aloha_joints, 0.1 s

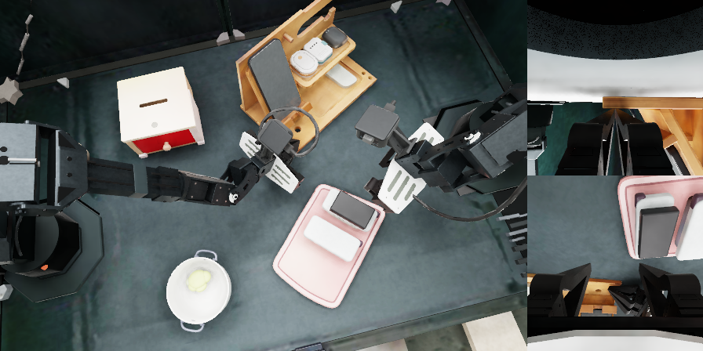R joints 20 -17 42 -23 58 83, -41 -189 109, 26 27 -93, -65 75 4, 54. L joints -1 30 22 -55 -37 33, 90 -80 23, 48 -77 -42, 85 53 -1, 0. Camera -181 22 665, 32 -3 -95, -22 -97 -5
[-0.024, 0.530, 0.388, -0.963, -0.654, 0.577, 0.00, 0.357, -0.295, 0.739, -0.405, 1.011, 1.454, 0.98]

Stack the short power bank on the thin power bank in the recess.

[-0.020, 0.557, 0.408, -0.974, -0.639, 0.572, 0.00, 0.423, -0.221, 0.645, -0.400, 1.044, 1.447, 0.99]
